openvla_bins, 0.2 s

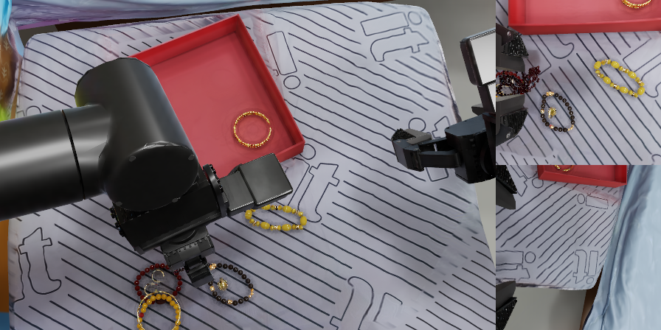R 240 -59 754, -11 -27 96, 94 -33 1, 82. L -76 114 794, 0 32 95, 41 86 -29, 29. Camera 869, 0 -32 -95

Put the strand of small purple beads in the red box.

128 128 128 128 128 128 255 120 91 135 132 130 128 68
